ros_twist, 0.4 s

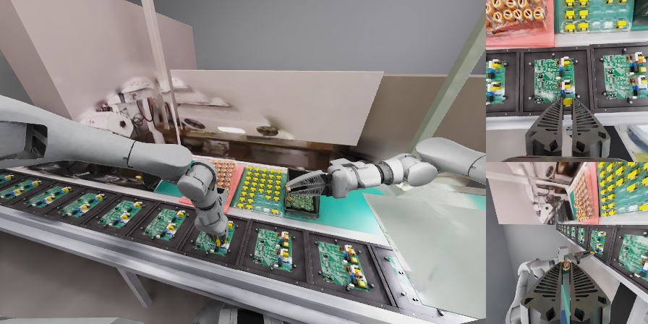R 304 -133 308, 5 97 -25, -4 -25 -97, 18. L 276 116 81, 18 -5 -98, -30 -96 0, 22. Base. Camera -118 27 649, 87 0 -50, 0 -100 0

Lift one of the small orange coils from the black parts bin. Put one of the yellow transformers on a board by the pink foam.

right_twist: {linear: {x: 0.001, y: 0.000, z: 0.001}, angular: {x: 0.00, y: 0.00, z: 0.00}}
right_gripper: {position: 0.010}
left_twist: {linear: {x: -0.021, y: -0.003, z: -0.071}, angular: {x: -0.01, y: 0.05, z: 0.01}}
left_gripper: {position: 0.011}
cmd_vel: {linear: {x: 0.000, y: 0.000}, angular: {z: 0.000}}
